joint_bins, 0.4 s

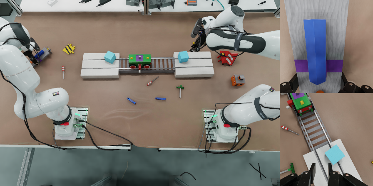R joints 39 -22 -14 -150 11 143 -49, 406 -301 262, 12 29 -95, 91 -41 -1, 29. L joints 22 35 15 -116 -6 150 88, 468 892 13, -5 6 -100, -76 -64 0, 77. Camera -248 14 1157, 36 2 -93, 1 -100 -2

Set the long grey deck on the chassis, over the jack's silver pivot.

128 128 128 128 128 128 128 82 128 128 128 127 128 128 128 106
